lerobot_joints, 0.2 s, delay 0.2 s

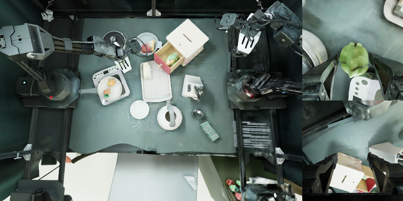R joints -43 -35 29 1 94 -19, 117 -339 251, 0 1 -100, -92 39 0, 60. L joints 19 11 35 15 37 -23, 144 152 18, 18 -8 -98, -85 -51 -12, 57. Camera -230 1 946, 18 1 -98, 1 -100 -1
{"right_j1.pos": -43.3, "right_j2.pos": -34.9, "right_j3.pos": 28.9, "right_j4.pos": 0.9, "right_j5.pos": 94.5, "right_j6.pos": -19.0, "right_grip.pos": 95, "left_j1.pos": 19.4, "left_j2.pos": 10.7, "left_j3.pos": 34.7, "left_j4.pos": 14.8, "left_j5.pos": 37.1, "left_j6.pos": -22.7, "left_grip.pos": 91}

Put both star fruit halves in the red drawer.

{"right_j1.pos": -43.3, "right_j2.pos": -34.9, "right_j3.pos": 28.9, "right_j4.pos": 0.9, "right_j5.pos": 94.5, "right_j6.pos": -19.0, "right_grip.pos": 95, "left_j1.pos": 19.6, "left_j2.pos": 10.5, "left_j3.pos": 35.2, "left_j4.pos": 15.4, "left_j5.pos": 36.9, "left_j6.pos": -23.3, "left_grip.pos": 72}
